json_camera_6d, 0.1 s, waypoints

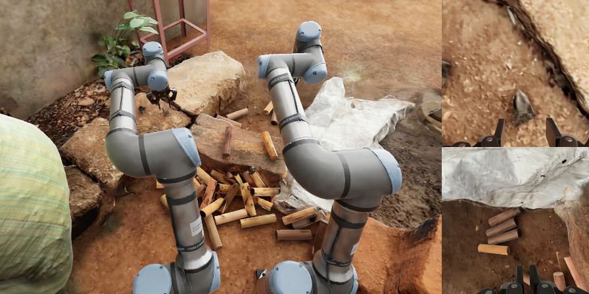R 317 -267 1115, 10 34 93, -53 81 -24, 11. L -272 -200 1236, -3 57 82, 96 -20 17, 46. Camera 1100, 3 -57 -82
{"right": {"position": [0.317, -0.267, 1.115], "rotation": [0.840, 0.473, -0.268, -0.533, 0.812, -0.238], "gripper": 0.011}, "left": {"position": [-0.272, -0.200, 1.236], "rotation": [-0.262, -0.797, 0.544, 0.965, -0.200, 0.172], "gripper": 0.046}}

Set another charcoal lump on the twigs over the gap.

{"right": {"position": [0.317, -0.267, 1.115], "rotation": [0.843, 0.470, -0.263, -0.530, 0.812, -0.245], "gripper": 0.010}, "left": {"position": [-0.269, -0.199, 1.240], "rotation": [-0.265, -0.796, 0.545, 0.964, -0.203, 0.171], "gripper": 0.047}}
